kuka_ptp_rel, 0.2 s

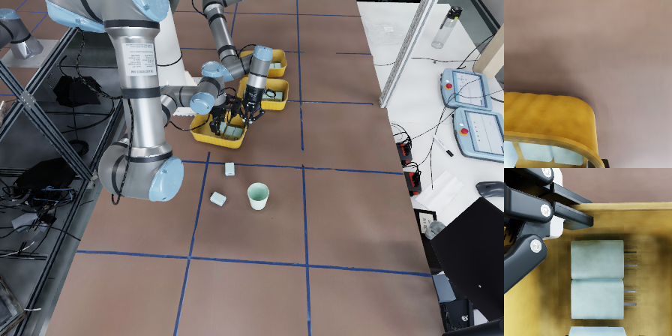R joints 14 -81 115 -81 100 92, 238 -233 33, 0 0 -100, -21 -98 0, 62. L joints -23 -158 -46 -143 -123 191, 354 -232 56, -20 -53 -82, 97 -21 -11, 8. Camera 440 -1126 1017, -4 57 -82, 100 6 -1

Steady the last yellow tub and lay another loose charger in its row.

R: PTP_REL {A1 0.05, A2 0.12, A3 -0.66, A4 0.54, A5 0.03, A6 -0.04}
R: GRIP(43.9)
L: GRIP(0.0)
